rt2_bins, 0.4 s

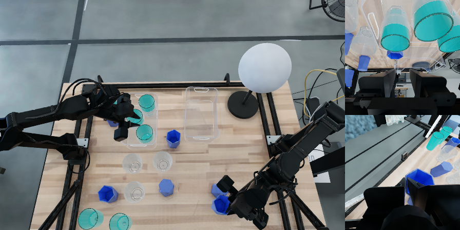R -259 -168 187, -43 50 -75, 74 67 3, 4. L 82 164 197, 2 -71 -70, 100 1 2, 27. Camera -285 20 1018, 43 0 -90, -1 -100 -1

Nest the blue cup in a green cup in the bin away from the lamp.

0 161 152 143 129 127 114 255 118 111 137 128 131 140 167
